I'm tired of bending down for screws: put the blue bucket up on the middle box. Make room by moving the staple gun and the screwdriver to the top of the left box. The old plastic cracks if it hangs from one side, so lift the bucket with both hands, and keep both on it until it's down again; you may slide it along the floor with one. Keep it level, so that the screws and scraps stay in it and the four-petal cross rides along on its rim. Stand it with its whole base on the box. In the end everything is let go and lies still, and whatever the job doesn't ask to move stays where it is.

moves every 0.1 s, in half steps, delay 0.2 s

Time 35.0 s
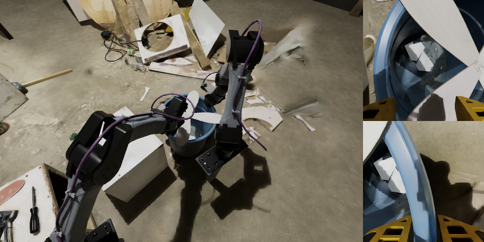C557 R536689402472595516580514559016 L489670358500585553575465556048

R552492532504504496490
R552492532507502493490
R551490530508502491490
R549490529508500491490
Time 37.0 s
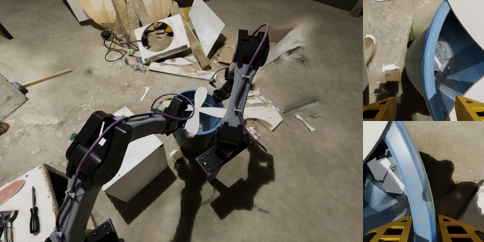C557 R548689410472595516581515557016 L489670358500585553575465556048

R502494504
R500494503
R502494504
R500494503
R500494503
R500494503
R500494503
R500494503
R500494503
R497496500
R493498499
R491498498
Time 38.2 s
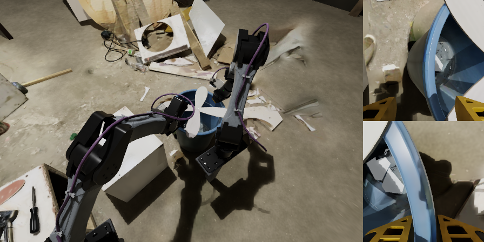C557 R549689411474595517581512558016 L489670358500585553575465556048

R491498498
R491498498
R493500496 L508522521
R494500497 L514540535
R494500497 L513546533
R494500497 L504556520
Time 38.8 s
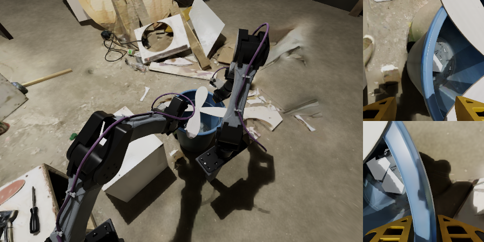C557 R549689411474595517581512558016 L490670360501584554575463556048

R494500497 L496554516
R494500497 L497544521
R494500497 L492540520
R494500497 L491534516
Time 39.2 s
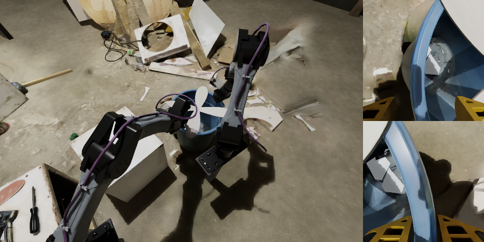C557 R549689411474595517581512557016 L492677364501584554575463556048

R494500497 L494532513
R494500497 L495528512
R494500497 L495528512
R494500497 L493528510
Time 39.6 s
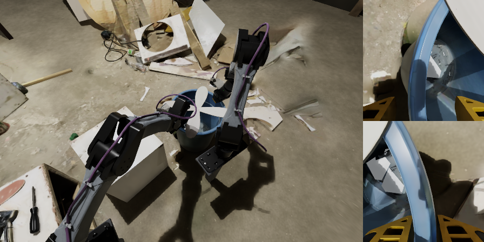C557 R549689411474595517581512557016 L492681367501584554574463556048

R494500497 L492530512
R497500497 L492526506
R497500497 L492522503
R496500496 L494518500
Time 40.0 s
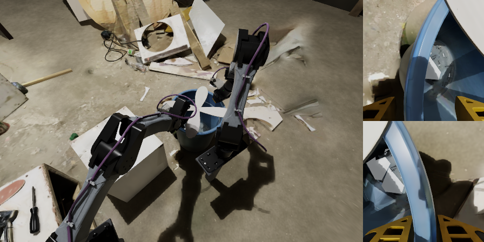C557 R549689411474595517581512557016 L492683369501584554574463556048

R494500497 L494516500
R496500499 L493516502
R496500499 L493516502
R497500497 L494514500499502501460
R496500499 L494508500500502503460
R496500499 L499502501501502501472
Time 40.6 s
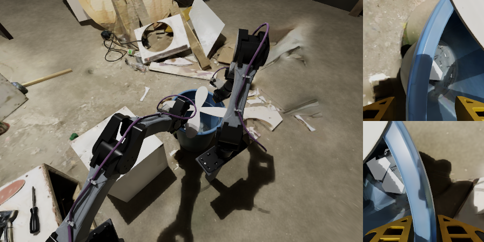C557 R549689411474595517581512557016 L492685369501585553575464556038

R496500496 L507494504501502499484
R497500497 L509494502501502499485
R497500497 L506494503501502499484
R497500497 L506494503
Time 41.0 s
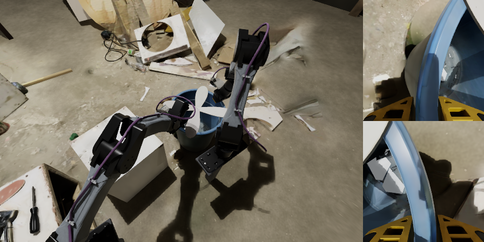C557 R549689411474595517582512556016 L490686369499585552575466557017

R497500497 L506494503
L506494503
L504494504
L502494504
L502496504
L503496503
L503496503
L502496504
L502496504
L502496504
L503496503
L500496503
L501496501
L501496501
L501496501
hold
hold
L501496501
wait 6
R499492499 L501494499
R500484500 L501492499
R501472499 L503484497
R501460499 L501478499
R498446496 L501466496
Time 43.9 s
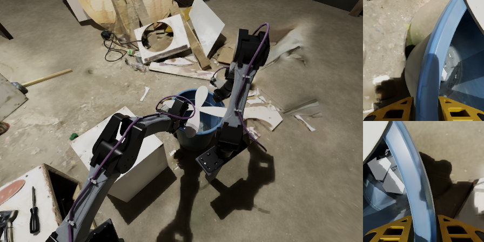C557 R549688411474595518582512556016 L490686369499585553575466556017

R497438492 L500454492
R495446485493502502490 L497452489494502503490
R495456482490502502490 L495452485493502505490
R493474478487502502490 L492462482492502506490
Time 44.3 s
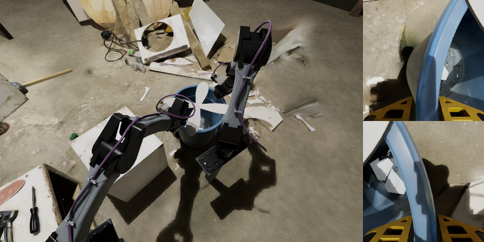C557 R550682414475594522581508558016 L491683371501583555574462556017

R495488476486502503490 L491472481492502506490
R496492478486504503490 L491478481492502506490
R496492478486504503490 L492478482492502506490
R495492479486502503490 L492478482492502506490
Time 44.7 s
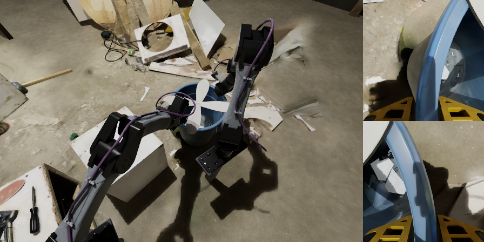C557 R550678414475594523581507557016 L492681371502583555574462556017

R495492479486502503490 L492478482492502506490
R495492482489502503490 L494482483493502505490
R497494486492502503490 L494486489496502504490
R500496492494502500490 L497494494
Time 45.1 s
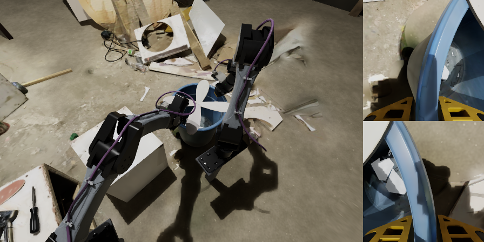C557 R550678413474594520581510557016 L491679370501585553574463557017

R501498493 L498500496
R501500496 L499504499
R501502496 L500506497
R501502496 L499506499
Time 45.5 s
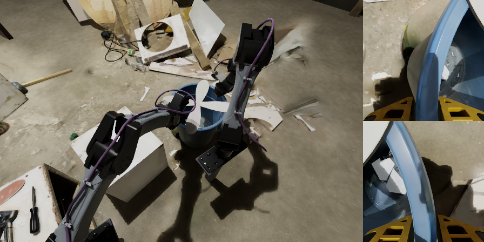C557 R549677412473595519581512557016 L491677369501585552574465557017

R501502496 L499506499
R501502496 L499506499
R501502496 L499506499
R501502496 L499504499
R501502496 L499504499
R501502496 L499504499
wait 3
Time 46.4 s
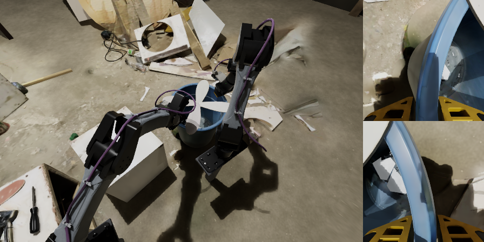C557 R549677411473595518581512557016 L491678369500585552574465557017

hold
R499492499 L496492499
R494484497 L494484497
R484460494 L483458495
R474440493 L473434491
R460416488 L458406486
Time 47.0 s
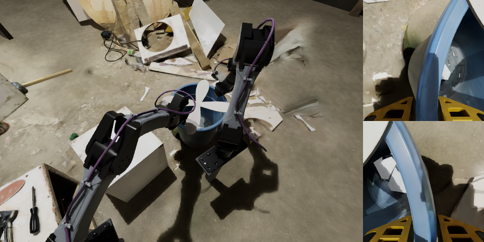C557 R549676411473595517582512556016 L490677369501585553575465556017

R450400484 L450388481
R447394478 L445380477
R447392478 L446378473
R447392481 L451378474
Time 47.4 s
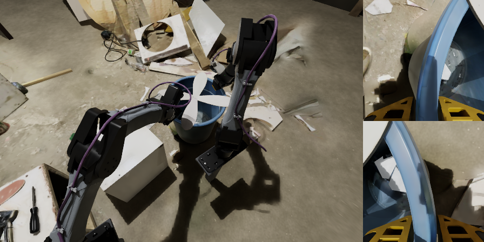C557 R544660409473594519582512556016 L485662368500584554575464555017

R447388484 L452378475
R448386485 L451376477
R448384485 L454374477
R448384485 L452370478
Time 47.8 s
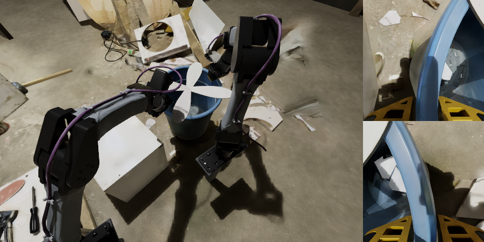C557 R535641406473594519582512556016 L476643364499584554576466555016

R448382485 L454368479
R448380485 L452368478
R447380484 L454366477
R439386477 L446372470
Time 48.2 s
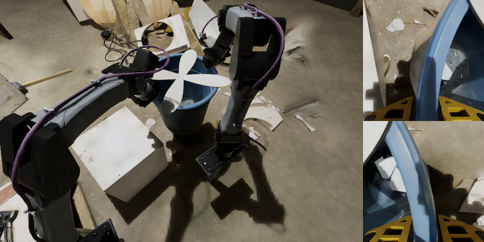C557 R527622404473595519582512556016 L468624362499585553576466556016

R432392471 L439378463
R425424464 L433410452
R422450458 L431436448
R425472461 L435460449
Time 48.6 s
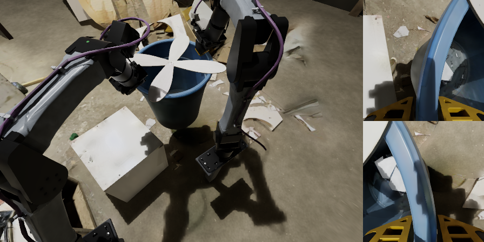C557 R518603400474595518582512556016 L458605359499585553576467556016

R426484465 L438476455503500494490
R424490471507500501490 L437484462505500494490
R424494477511502502490 L436488466507500495490
R420498478513502504490 L435488470508502497490
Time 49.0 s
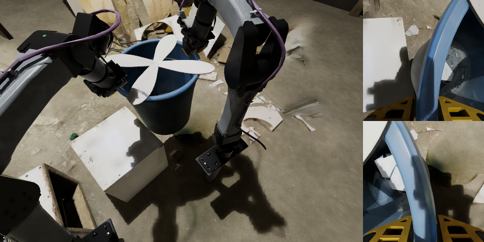C557 R506598390475596514582513556016 L446600348499587550575468557016

R414498484514502505490 L432488473508502497490
R410498491516500506490 L431488475511500497490
R406498493517500508490 L430486476511500497490
R402496495519500509490 L428484478513498498490
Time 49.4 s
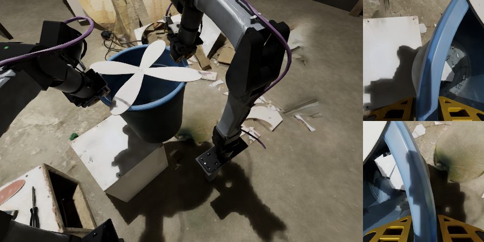C557 R496598380477596512583513555016 L436599339500587549576468557016

R402494497520500510490 L428482478513498498490
R398494499522498512490 L425482478514498497490
R395494499522498512490 L424484477514498497490
R398494508522498512490 L430482482514498497490
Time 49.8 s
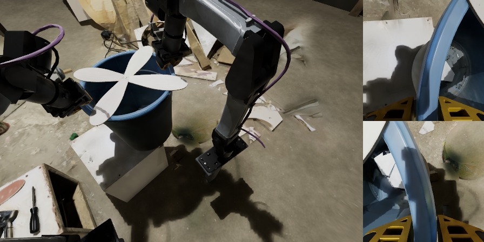C557 R485598371478597511583513554016 L424600331500587549577469556016

R397498512522496512490 L433484485514496497490
R396500516522494512490 L431486486514494497490
R397504517522494512490 L434490486514494497490
R399506519523494513490 L437490486514492497490
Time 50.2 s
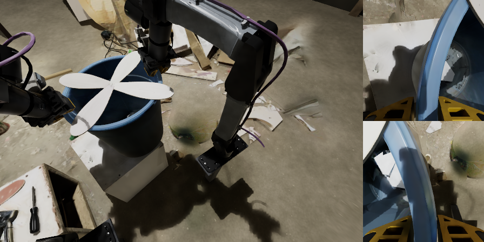C557 R476599363478597512584513553016 L414600324501587549578468554016

R402506521523494513490 L440490489514492497490
R405506524525494512490 L442492493515492498490
R415502534525494512490 L453488501515492498490
R421502536525494512490 L458486505515492498490
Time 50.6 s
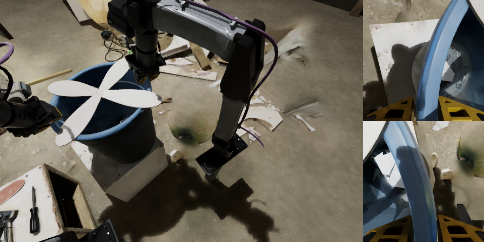C557 R467601357478597511584513553016 L406603318502587549577468555016

R425500540525496514490 L462484509515494498490
R427500539525496514490 L462484509515494498490
R431498543525494514490 L469482513515492498490
R433500544525494514490 L472482513515492498490
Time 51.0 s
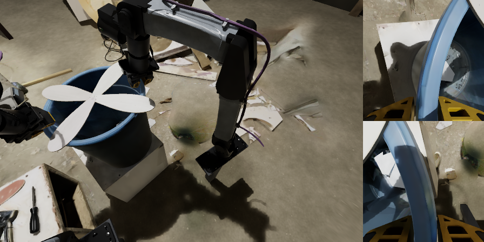C557 R463603354479597511584512553016 L402604316502587549577468555016

R433500544525494514490 L472482513515492498490
R433500544525494514490 L471482511515492498490
R431504543523494513490 L469484510515492498490
R431504543523494513490 L468484511515492498490
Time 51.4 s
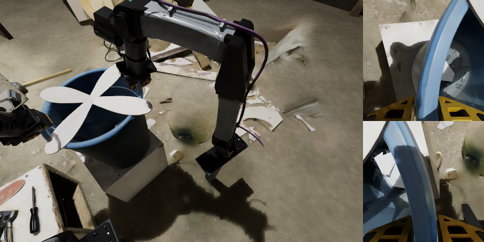C557 R462603353479597511584512552016 L400605314502587549578468554016

R434502545523494513490 L472482513515492498490
R437498548525494514490 L475478515515492498490
R441496549525494514490 L481478518515492498490
R443494551525494514490 L482476519515492498490
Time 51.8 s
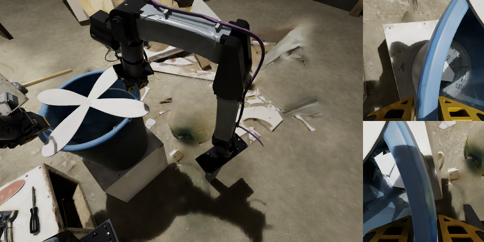C557 R460605352479597511584512553016 L398606313502587549577468555016

R443494551525494514490 L482476519515492498490
R443494551525494514490 L481476518515492498490
R448496548523494513490 L484478518515492498490
R458496540520494510490 L494480516514494497490
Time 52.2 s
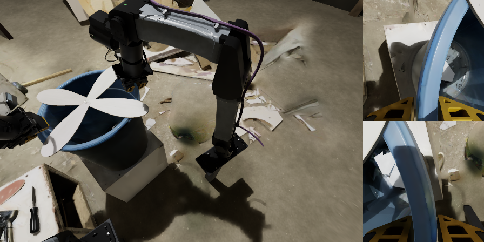C557 R458605352478597511584512553016 L397606313501587549577468555016

R469496534519496509490 L501482514511496494490
R474496528516496506490 L508484510510496492490
R481498524514498505490 L512486508505498491490
R485500519511498502490 L514488505505498491490
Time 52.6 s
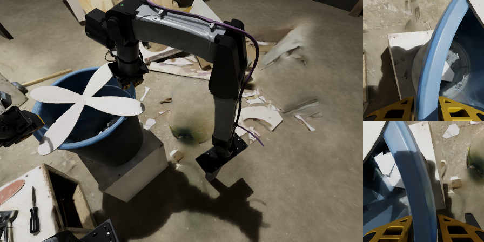C557 R454604355475596515582513555016 L394605315498585552577468555016

R489502515507500501490 L514490505505500491490
R493504510 L514490505504500493490
R497502506 L514490505504502493490
L513490504503504494490
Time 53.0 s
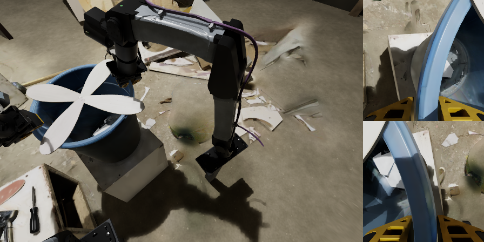C557 R453604357473595519581511558016 L394605315498585553576467557016

L511490502504502496490
L510490504
L509492502
R500502497493502499490 L506496500496502496490
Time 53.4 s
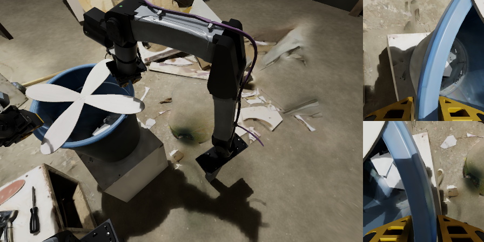C557 R453604357474594520581510558016 L394605315498585553575466557016

R501502499488500495490 L500502497490500496490
R503506497487500494490 L500506497488500495490
R505514494485502492490 L501518499486502495490
R511524491487504494490 L503534500486504495490
R511528491488504495490 L503544500486504495490
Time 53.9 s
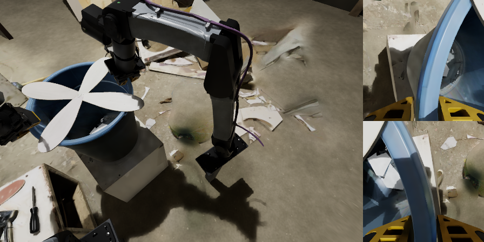C557 R451603358474595519580510560016 L394602315498584553573465559017

R511528491490504496490 L501546501489506498490
R511534491490504496490 L501550501489506498490
R511532491490504496490 L501552501489506498490
R511532494491504498490 L502552504490506499490
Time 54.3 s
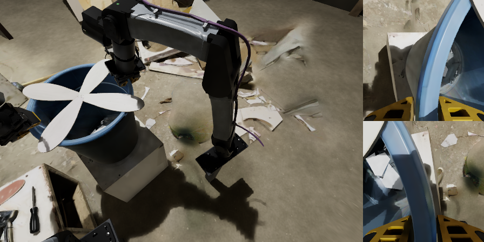C557 R452605358475595517580510560016 L394603314498585552572465559017

R510530495494504497490 L500550506493506499490
R508526497496506499490 L499546507494506500490
R508516497497506500490 L499538510494506500490
R508510500497506500490 L499532510496506502490
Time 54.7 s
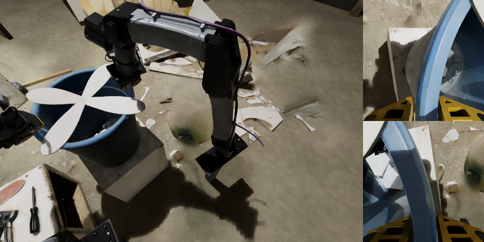C557 R452608357476596515579510560016 L394606313500587550572465561017

R510510498497506500490 L499532510496506502490
R508510500497506500490 L499532510496506502490
R508510500497506500490 L499532510496506502490
R507508498 L498532509496506502490
R507508498 L500530506493506502490
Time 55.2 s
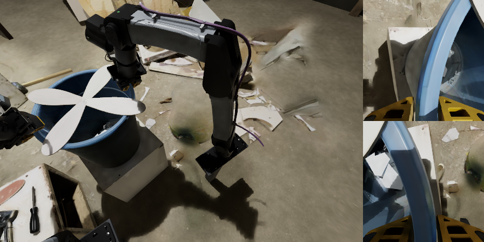C557 R452609357476596515580510559016 L394606314500586550572465560017

R507508498 L499532504493506502490
R507508498 L500532503492506500490
R507508498 L500530503492506500490
R507508498 L501532501492506500490
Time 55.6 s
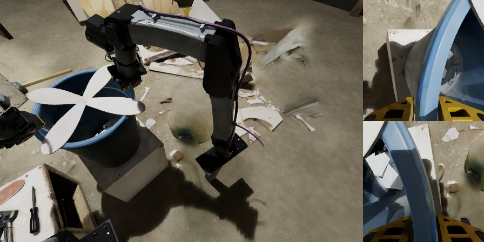C557 R452609357476596515580511559016 L394606314499586551572465560017

R506508497 L503532500492506500490
R500504497499500499490 L498522496494502497490
R493500496500498497490 L494514492498500496490
R490500496 L494512489
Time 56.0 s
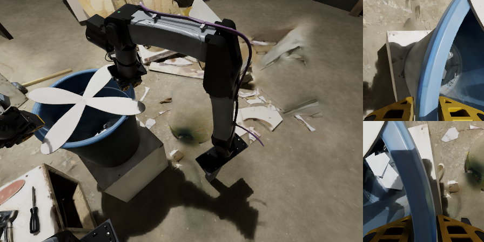C557 R452609357476596515581511558016 L394606315499585552572465559017

R487500496503498494490 L491518489498500493490
R486500495503498494490 L488522486498500493490
R484502496502500491490 L488524486498500493490
R487504496501500493490 L492524488496500496490
